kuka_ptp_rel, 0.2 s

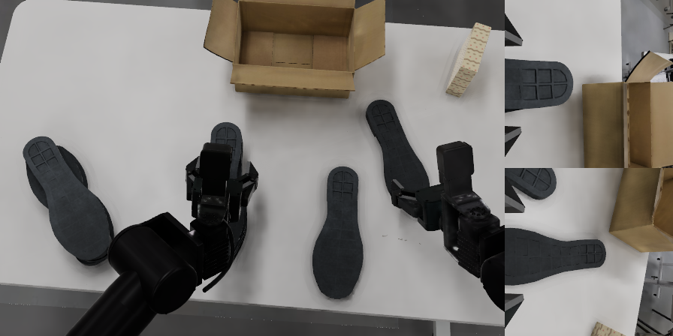R joints -40 -50 60 -90 -68 29 -13, 551 -221 72, 65 28 -71, 39 -92 -1, 79. L joints -12 18 -31 -100 42 36 46, 526 115 77, 81 5 -58, 4 -100 -2, 78. Camera 142 6 1094, 36 5 -93, 15 -99 0

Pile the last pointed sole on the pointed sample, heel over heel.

R: PTP_REL {A1 -1.54, A2 2.25, A3 0.48, A4 3.11, A5 1.18, A6 0.35, A7 1.60}
R: GRIP(79.7)
L: PTP_REL {A1 0.03, A2 0.07, A3 1.91, A4 -3.92, A5 2.37, A6 3.70, A7 3.12}
L: GRIP(79.4)
